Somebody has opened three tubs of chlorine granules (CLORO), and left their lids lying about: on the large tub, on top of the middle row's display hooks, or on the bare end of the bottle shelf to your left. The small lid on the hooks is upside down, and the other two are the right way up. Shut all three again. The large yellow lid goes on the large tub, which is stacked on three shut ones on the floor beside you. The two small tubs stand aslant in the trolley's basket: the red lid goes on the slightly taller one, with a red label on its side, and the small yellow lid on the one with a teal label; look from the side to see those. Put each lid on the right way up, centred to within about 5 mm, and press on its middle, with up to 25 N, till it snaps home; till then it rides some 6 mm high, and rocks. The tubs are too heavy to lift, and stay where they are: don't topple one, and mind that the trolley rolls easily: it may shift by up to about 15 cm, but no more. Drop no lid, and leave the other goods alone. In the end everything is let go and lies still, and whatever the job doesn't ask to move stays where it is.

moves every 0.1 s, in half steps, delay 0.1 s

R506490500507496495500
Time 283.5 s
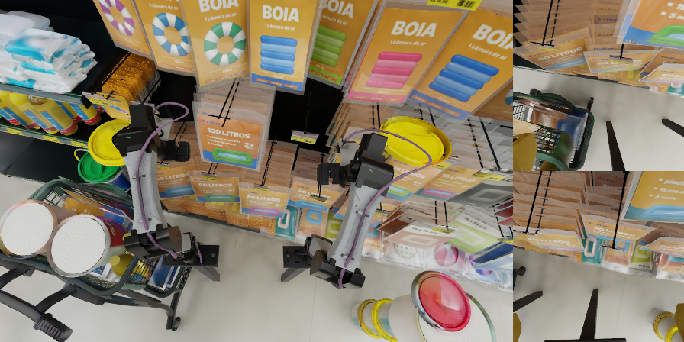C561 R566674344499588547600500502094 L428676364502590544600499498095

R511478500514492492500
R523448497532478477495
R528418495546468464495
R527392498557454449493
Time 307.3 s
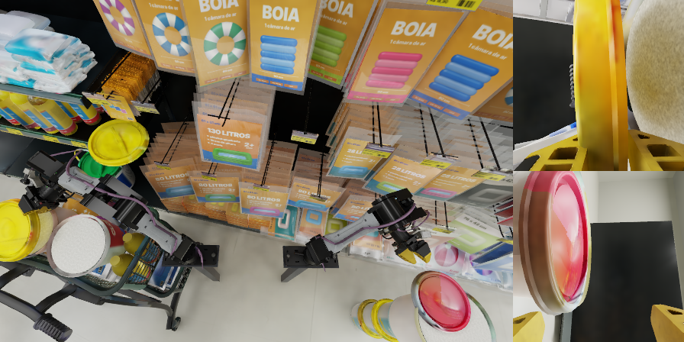C561 R656737286549511414505401491065 L314697316428539442518590539021

hold
hold
hold
hold
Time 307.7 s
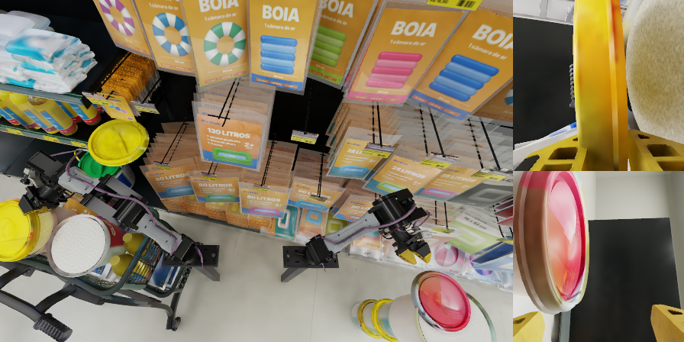C561 R656737286548510413505400492065 L314697316428539442518590539021

hold
R503510497 L502512506
R504520494 L502522510
R508546484 L503528514
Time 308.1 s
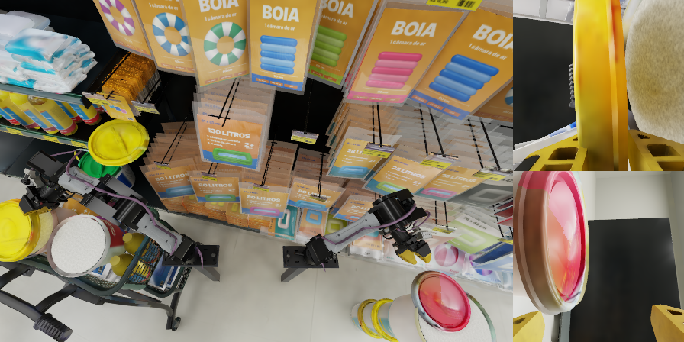C561 R656738286548510413505400492065 L314697316429539442518590539021

R514566477 L502526514
R524568469 L500512511
R533558463505494496500 L498502505
R543528457505492491496 L499500503503502503507
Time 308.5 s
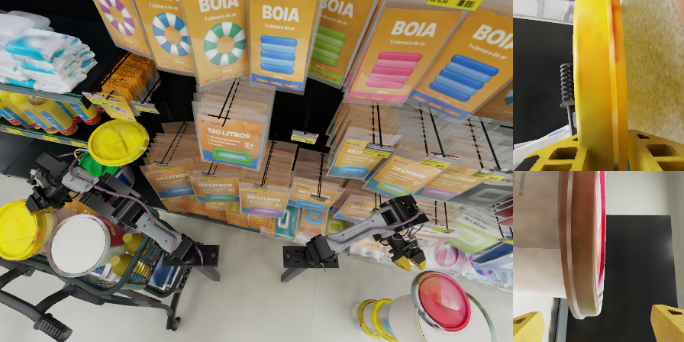C561 R656750280545510411508401494065 L315701318429539442519590538021

R550508452505492491500 L499500503
R547498462505490491500 L500500504503502501514
R541496473504490494500 L500500504502502499511
R529498491503488497492 L500498504502502499520
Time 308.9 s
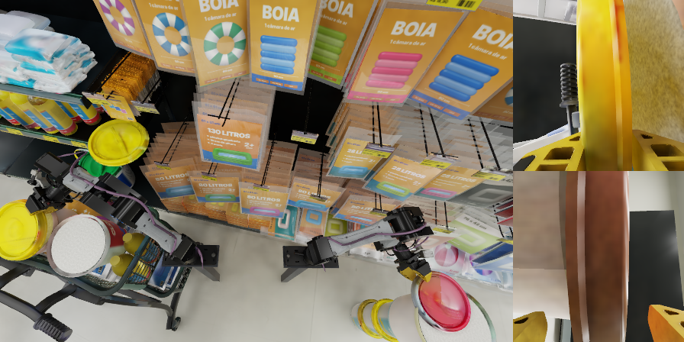C561 R661752272544510410506400492062 L314702318429539442518591539025

R520502501502488499492 L500498504502502499513
R514504507501490502487 L500498504502502499510
R512504508503490501491 L499496503
R510502509502492499473 L506496509
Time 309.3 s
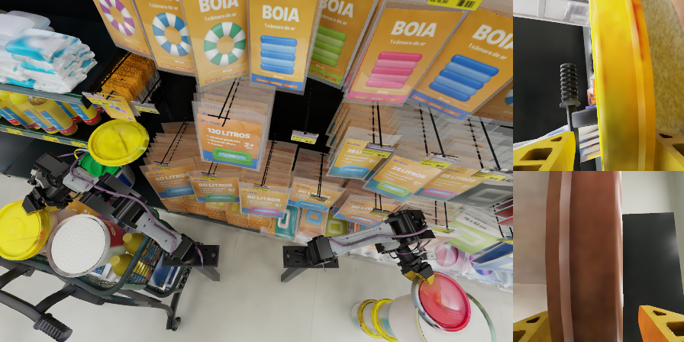C561 R663752269545509411504400492050 L314702318429539442518591539044

R508498510502492499478 L512494513
R506492509502494499465 L530488527
R503486507500496500476 L545480536
R500480506500496500478 L547474531
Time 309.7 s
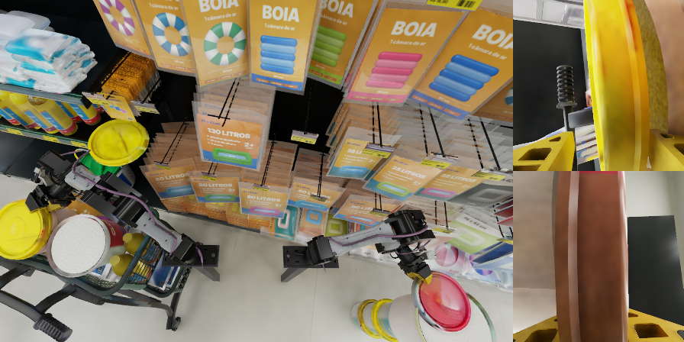C561 R664752270547510412504400492022 L316703320428540443519590539046

R499474507501496502479 L544466519
R495466509501498502479 L528460500500494506500
R494462513 L517456489501492508500
R494458517 L509458485501494508500
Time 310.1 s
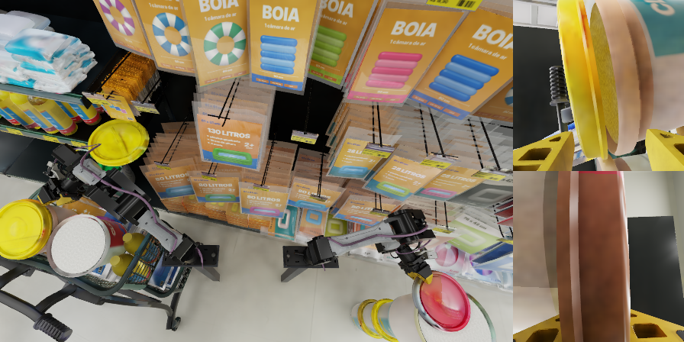C561 R664750270547510412506400492021 L322704328428542445523590538046

R494454522 L505460485501494508500
R496458517502500495490 L505460485501494508500
R496466510503500492490 L504460488499496509500
R495474504501502493490 L503464490500496506500
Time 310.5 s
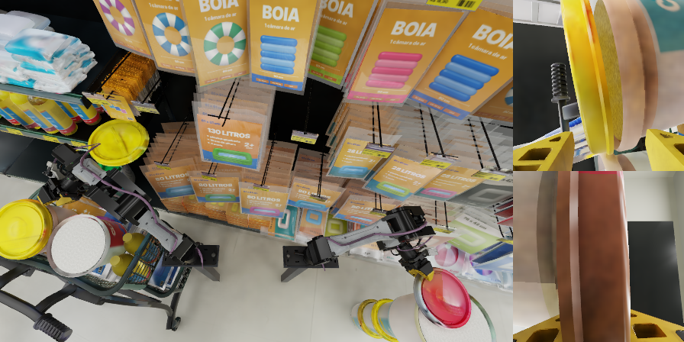C561 R664747272548511413508401492021 L323703327428541444521590539046

R494478502502502495490 L501476493
R496476501501502493490 L501490497
R496476501501502493490 L502506499
R499476503501502493490 L502508499
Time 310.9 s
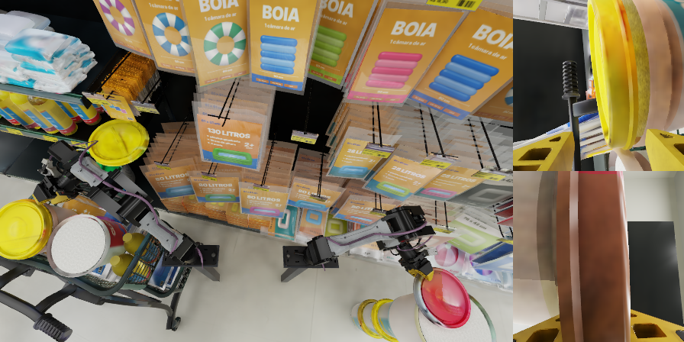C561 R663746272548511413508401492021 L323698326428539443518590539046

R499482503501502493490 L500508500
R499492503 L500508500
L500508500
R497504499 L500506500
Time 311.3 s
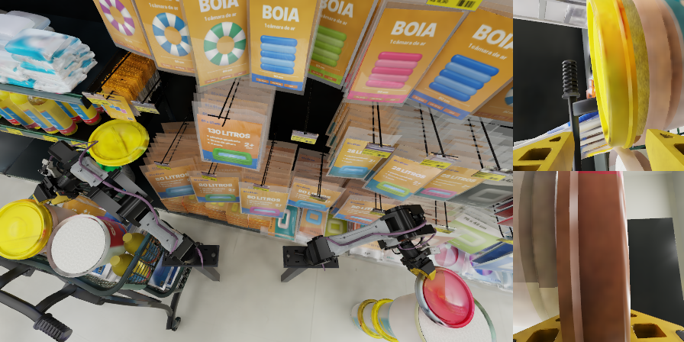C561 R663743273548510413504400491021 L323698326428539443518590539046

L500506500
L501506502
L501506502
L498506501
L500506500
L500506500
L501506502
L500506500
L500506500
L500506500
L499506503
L498504501
L498504501
hold
R497486508502496499490 L499482496500502500492
R496470517502492495490 L497462488500502500492
R487424538506480487490 L480448476512500497481
R487376559509468475490 L461434462526500494486
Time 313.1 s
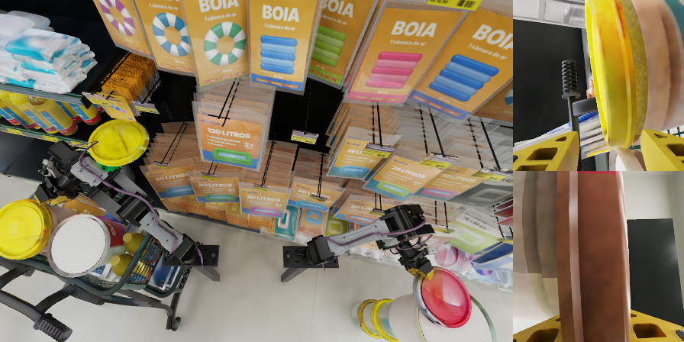C561 R661743273549510413506401491021 L323698326428540443519590539036

R480340573512458465490 L436452453555496491486
R478330580513454458490 L423498453573496483493
R468338580511450459490 L427546458585496475489
R463346580510448461490 L435574468591498468492
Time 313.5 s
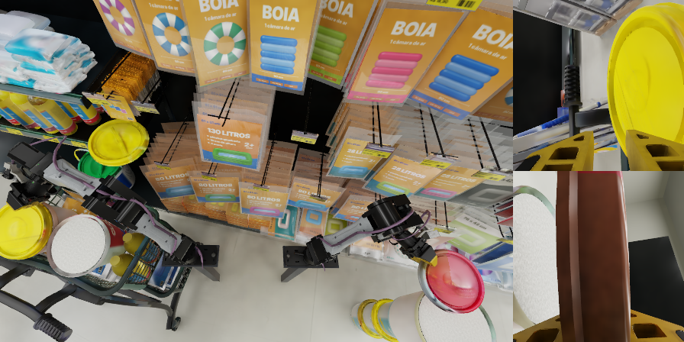C561 R655720283566506425492401485021 L312688316431553452516577562019

R457346580508446460490 L454570476596496470491
R455344581506446457490 L465548482602492474494
R449346581504444455490 L480530487597490478495
R442350580501442454490 L488522492591490480500
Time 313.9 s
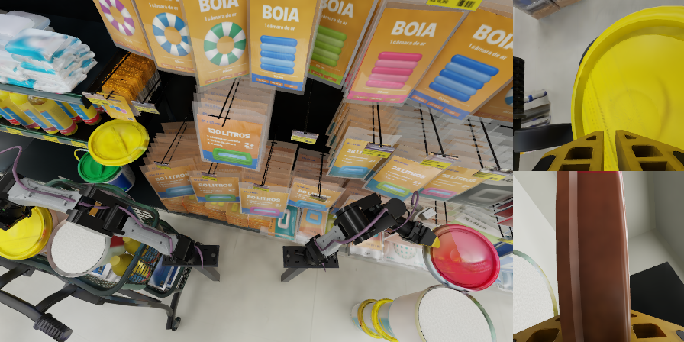C561 R646696295582493443475407475021 L302697307441578477517540590006

R433350579498442453490 L500530506571494482495
R428350579498440451490 L505536517557498486500
R420354580495440450490 L506542530537502490500
R413358578492440447490 L503548533524504495500
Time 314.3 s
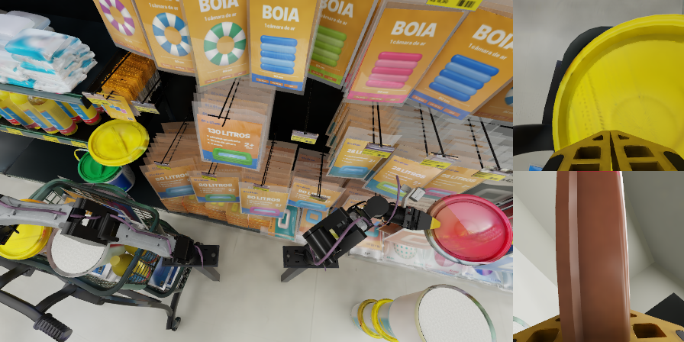C561 R635676304590475463461415464021 L300700302447585497511510599000

R403368580487440447490 L499540530513504499500
R396372579485440446490 L493518525509502505500
R384378577483440442490 L493500525507504508500
R375380574482440440490 L500510526507506501500
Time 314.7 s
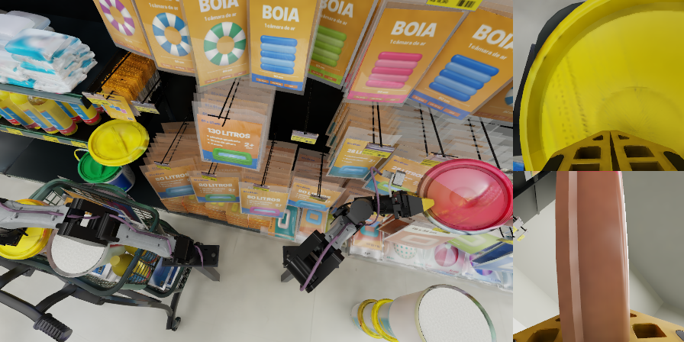C561 R618652315584447492451430448021 L301709304451587503510502599000

R368388573480440439490 L523548536507508484500
R360392569481442437490 L543584543507512469500
R351394564482442434490 L563612548508514456500
R342392557483442431490 L580638554510514444500
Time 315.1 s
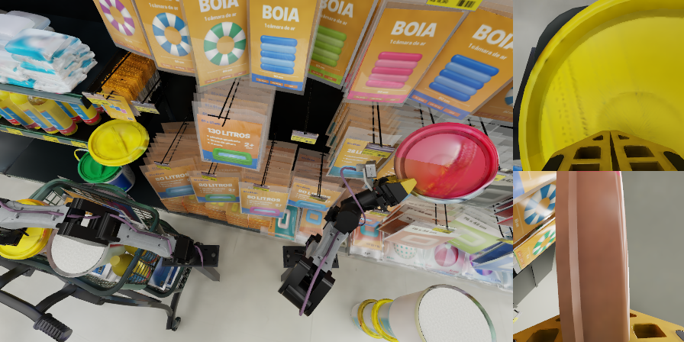C561 R597636323563425517451444433021 L301709304450586503509502600000

R336396549484442429490 L592656558511516435500
R331402540483444427490 L606670559509516427500
R329410536483444427490 L622688563512518418500
R327418535481444426490 L639704567513518409500
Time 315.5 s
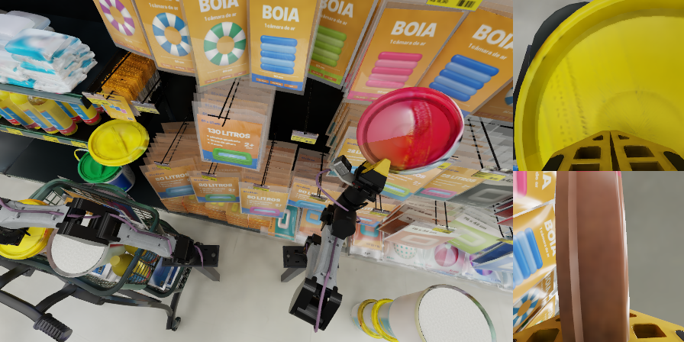C561 R573620328526409533458458419021 L301710305450587503510502600000

R325428536480444424490 L638700565511518409500
R324438539478444423490 L636700566512518411500
R326452549475444422490 L636700566512518411500
R330466560472444419490 L636700566512518411500
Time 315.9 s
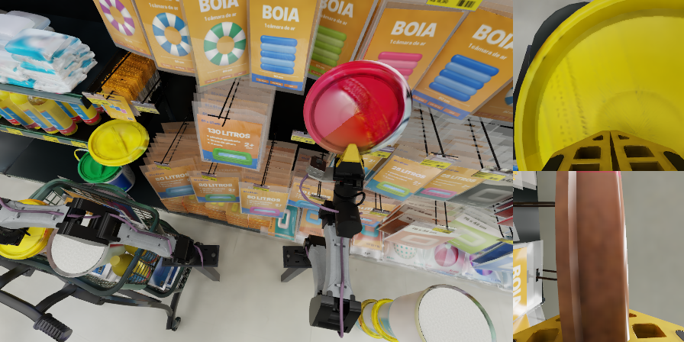C561 R546607329480409536474470408021 L301710305450587503509502600000

R345486560472450425490 L638700565511518409500
R358500553472452430490 L636700566511518409500
R390510538478464444490 L636700566511518409500
R421512523485474458490 L636700566511518409500
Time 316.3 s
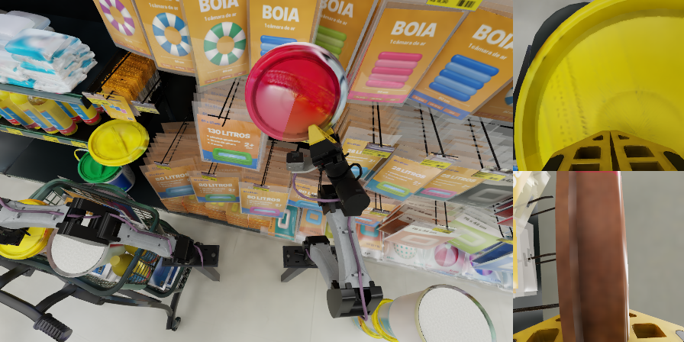C561 R524601335441426532489467406021 L301710305450587503509502600000

R456512513490488474490 L636700566511518409500
R476508505493494483490 L638700565511518409500
R490500502496500491490 L638700565511518409500
R495494498 L638700565511518409500
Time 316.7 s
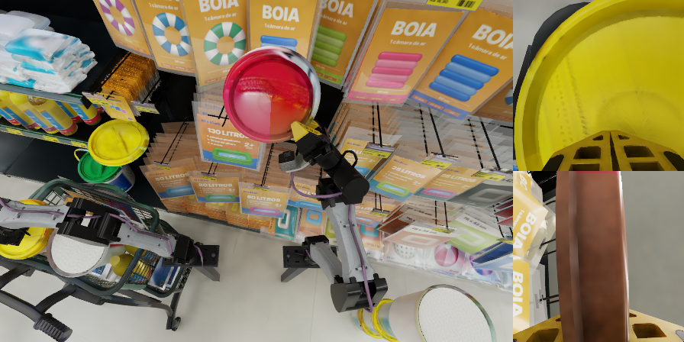C561 R517604338429437531493463407021 L301710305450587503509502600000

R497492497 L638700565511518409500
R499490496 L636700566511518409500
R499492496 L636700566511518409500
R499496498 L636700566511518409500
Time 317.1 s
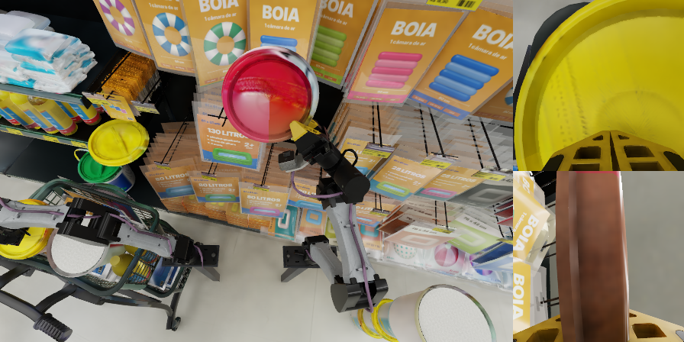C561 R516603338428438531492463408021 L301710305450587503509502600000

L638700565511518409500
L638700565511518409500
L636700566511518409500
L638700565511518409500
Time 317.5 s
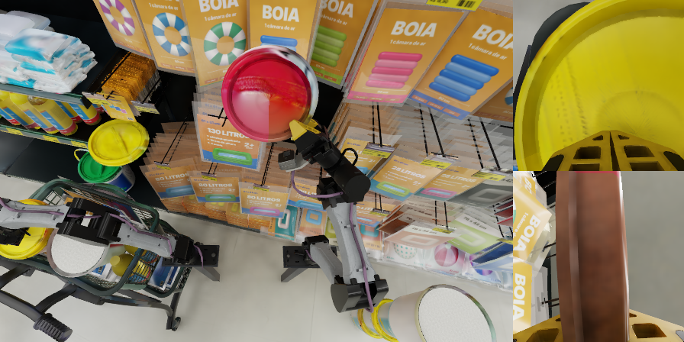C561 R516603339428439532491462408021 L301710305450587503509502600000

L636700566511518409500
L597648554510516433500
L556594542507512458500
L523536530506508483500
L493480516504506505500
L493468514504506505514
L496458510503506503507
L500426506502508506507
L508406503502512506500
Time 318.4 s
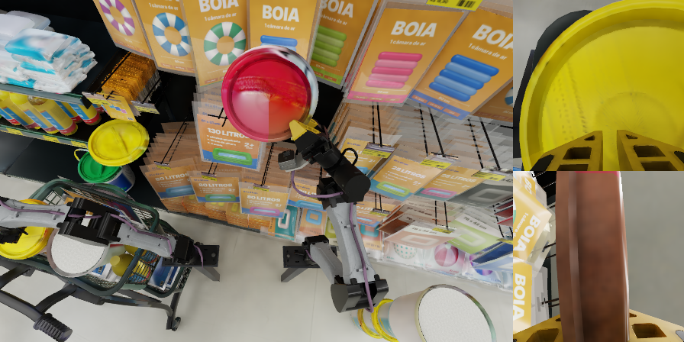C561 R516603339428439532491462408021 L301706305449586504510501600008

L538390524499524513506
L564386546497536520505
L594386563495544530507
L602354576495550547505
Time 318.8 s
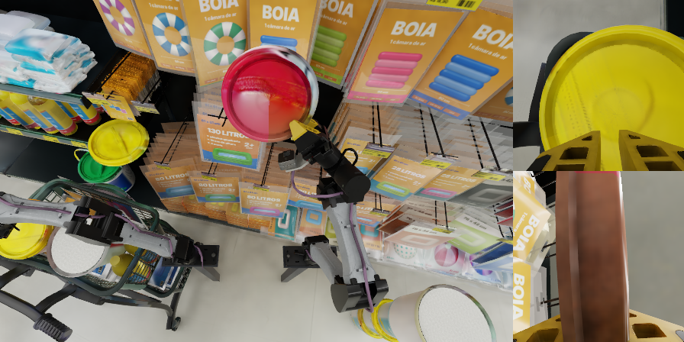C561 R516603339428438532491463408021 L306693307446584508518502598013

L599334581496554564506
L592328579497554572505
L593342575496552577507
L593354575497550579505
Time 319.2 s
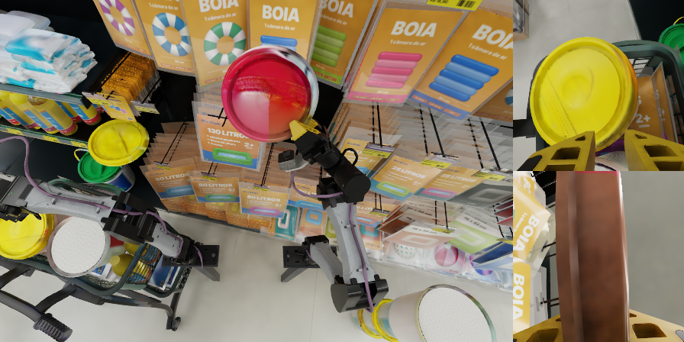C561 R516603338428438532491463408021 L326674318431570521539511592020

L598358573499550582506
L602352571500550586505
L609348568502550590507
L616346568503548594505
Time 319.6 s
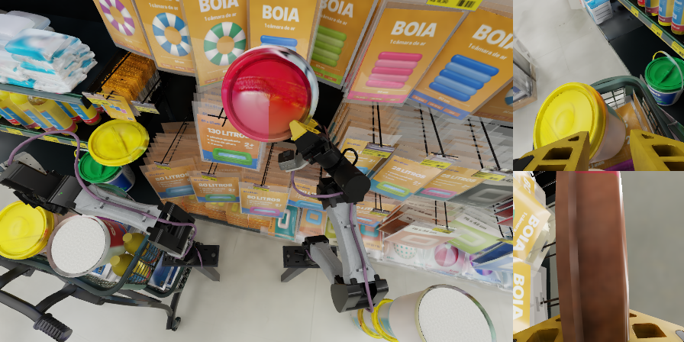C561 R516603338428438532491463408021 L341661327420549536551524582026

L625352564504548595506
L632356559507548597500
L639362552507546598506
L646364547510546600505
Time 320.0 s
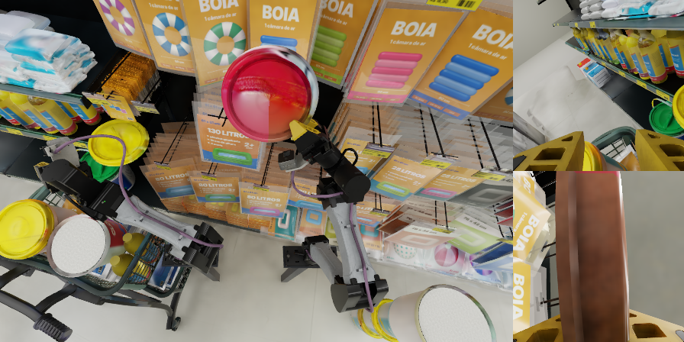C561 R516603338428438532491463408021 L363643338420511558556547568033

L655370541513544601507
L662374534515544602505
L669384523520542602506
L675388511522540603505
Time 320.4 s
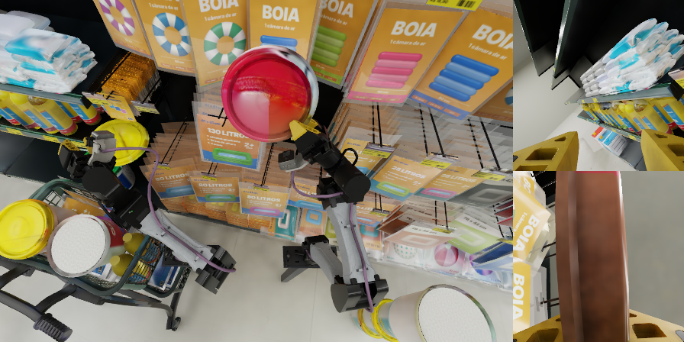C561 R516603338428438532491463408021 L386629346440476576547566559041

L677400500526540602507
L680408492530538600505
L682418476536538600506
L685426466540538598505
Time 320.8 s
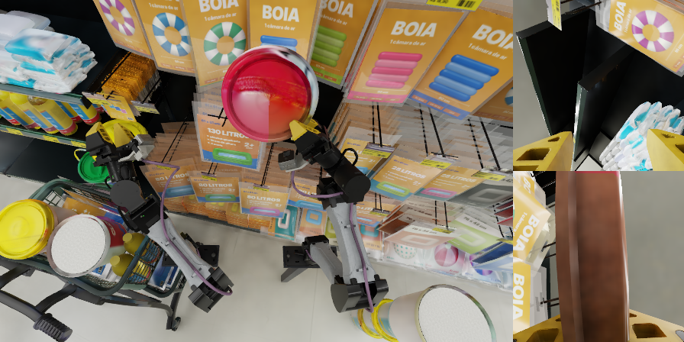C561 R516603338428438532491463408021 L411618350477448582530576557048

L681438453544536594507
L680448445547536591505
L671462438550536588506
L660476438551536583500
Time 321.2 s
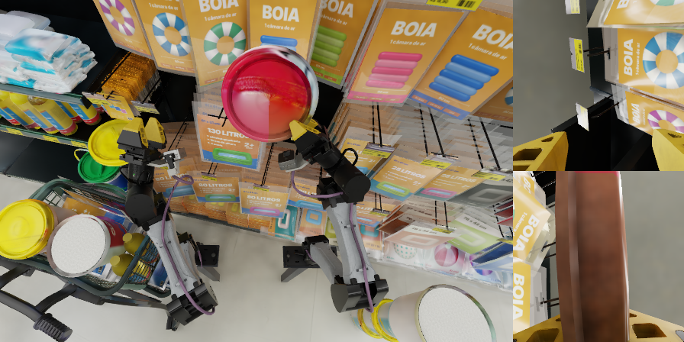C561 R516603338428438532491463408021 L435611346517433573515574565054

L649490436554536580506
L644498429557536576505
L626498423559532567506
L609498417560528558500
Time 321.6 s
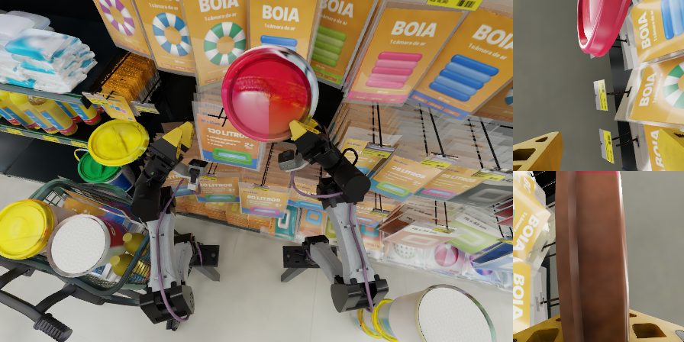C561 R516603338428438532491463408021 L462610338562434543508560580061

L576498431550518544500
L551500449539512532500
L527500470525504520500
L514496481515500511500
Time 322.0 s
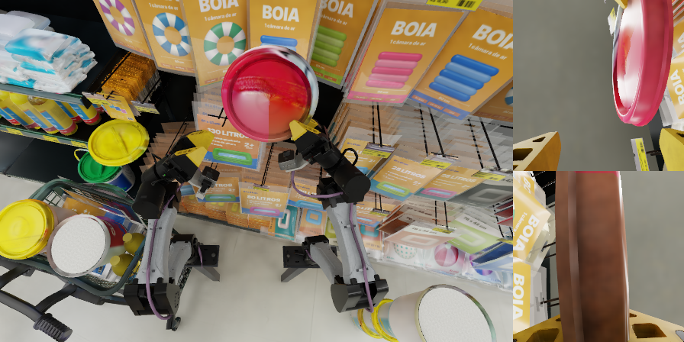C561 R516603338428438532491463408021 L474610330579442520508543590063

L507494486509498505500
L504492490508498503500
L503490490
L501490493
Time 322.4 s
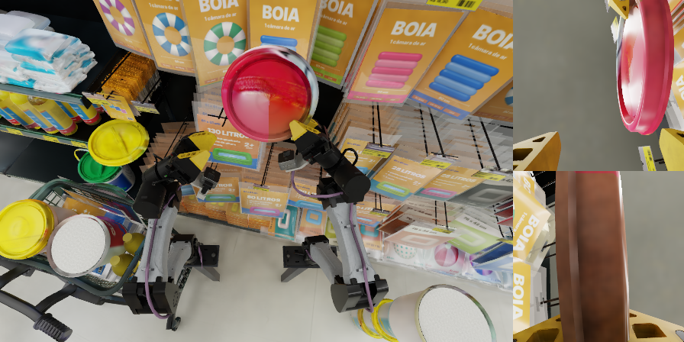C561 R516603338428438532491463408021 L475611329581444518507540592063

L501490493
L501494497
hold
hold
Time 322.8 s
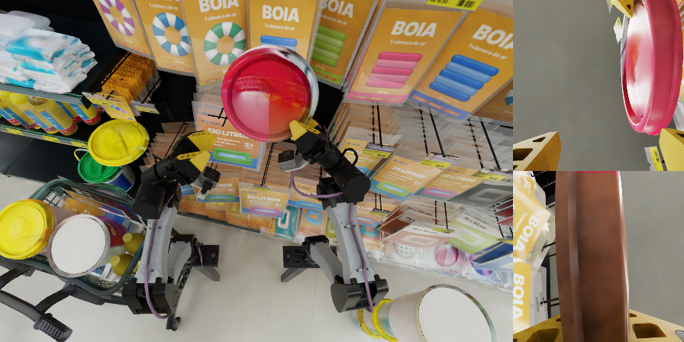C561 R516603338428438532491463408021 L475610328581444517507537593063

hold
hold
hold
hold
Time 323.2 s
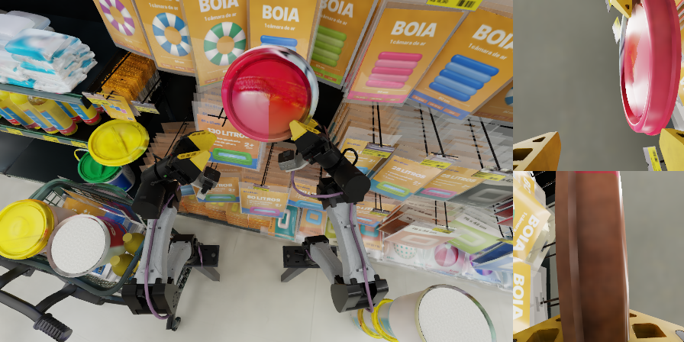C561 R516603338428438532491463408021 L475610328581444517506538592064

L507502512
L513504527
L530502559501500497500
L541502591501498497500
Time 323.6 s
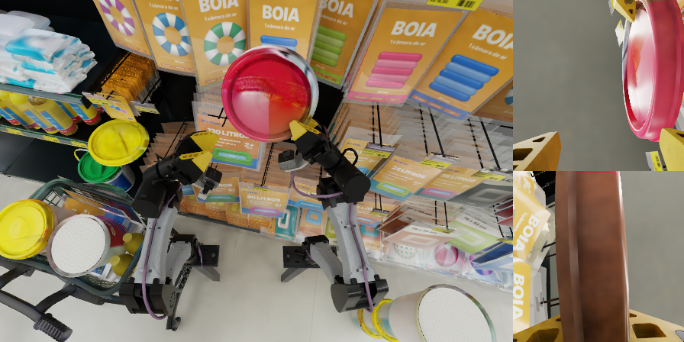C561 R516603338428438532491463408021 L476610327582444515508537593064

L552488591500494496500
L556474575500490494500
L547462541501488493496
L535458523506486493500
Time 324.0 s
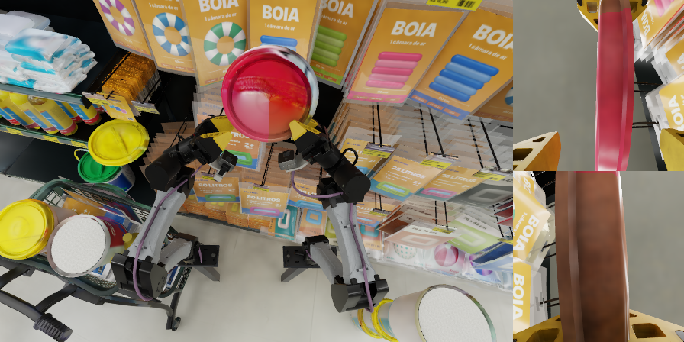C561 R516603338428438532491463408021 L487609340583446512512540591063

L518472523504486494491
L509492529499488496493
L502500527497490497487
L500500522499492496490
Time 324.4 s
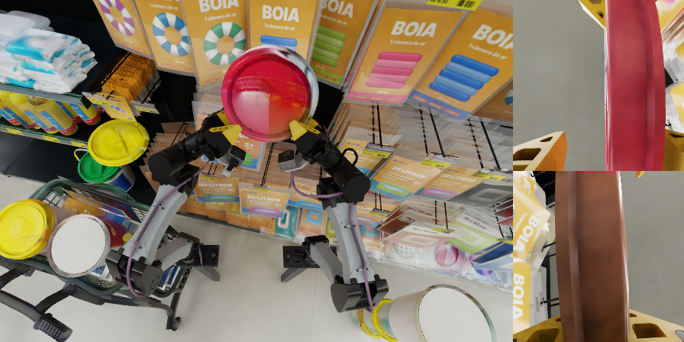C561 R516603338428438532491463408021 L491605340582445513510537592053

L496496512500494496472
L494494507502496495477
L493494505502496495464
L493496505502496495475
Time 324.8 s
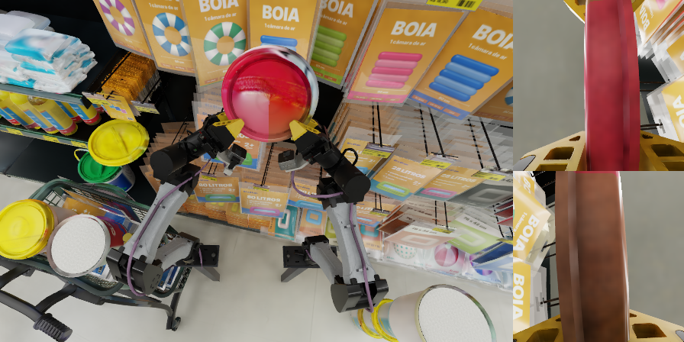C561 R516603338428438532491463408021 L492605342582445516508538592023

L493496503502498495480
L493496503502498495480
L494496502502498495480
L496496500
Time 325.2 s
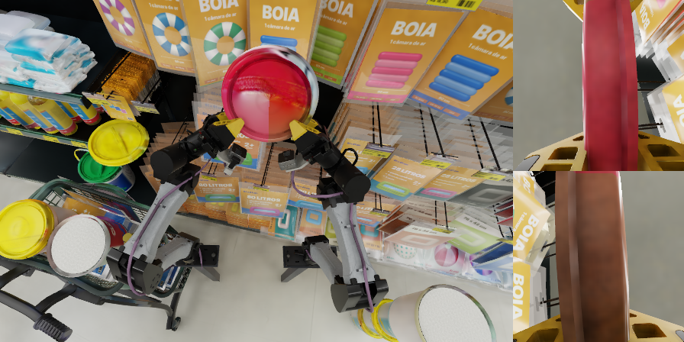C561 R516603338428438532491463408021 L492605342582445515508538592021

L496498500
L494498502
L496498501
L496496501
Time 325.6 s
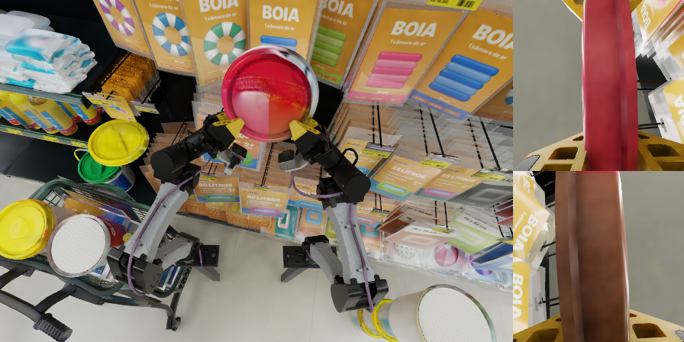C561 R516603338428438532491463407021 L492605342582444515508537592021

L496496501
L496496501
L496496501
L496496501
L496496501
L496496501
L497496499
L498496501
L498496501
L497496499
L497496499
L498496501
L497496499
L498496501
L496496501
L496496501
L497496499
R502500499500500500522 L497496499
R502502499500500500522
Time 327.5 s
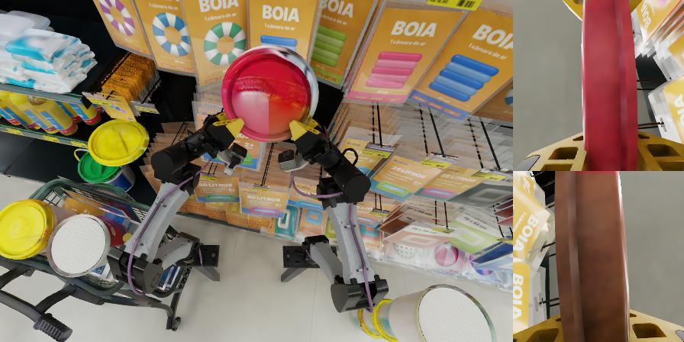C561 R516603338428438532491463408022 L491605342581444515509537592021

R502504499500500500533
R502504499504502499515 L510512492504504511490
R512516497503504497510 L516518491504506516490
R521526494503504497500 L518520491504506516490
